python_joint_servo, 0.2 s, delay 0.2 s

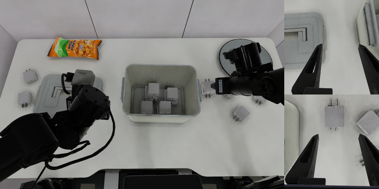R joints 18 102 -85 48 -5 13, 340 -243 127, 43 4 -90, 7 -100 0, 60. L joints -49 87 -74 39 28 -32, 271 159 185, 70 -9 -71, -11 -99 1, 55. Camera 77 27 673, 38 0 -92, 0 -100 0
right.servo_j([0.317, 1.785, -1.491, 0.846, -0.090, 0.223])
right.gripper.move(0.060)
left.servo_j([-0.859, 1.520, -1.290, 0.685, 0.487, -0.559])
left.gripper.move(0.055)

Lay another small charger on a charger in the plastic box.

right.servo_j([0.304, 1.927, -1.569, 0.848, -0.074, 0.217])
right.gripper.move(0.061)
left.servo_j([-0.684, 1.264, -1.044, 0.646, 0.403, -0.438])
left.gripper.move(0.061)
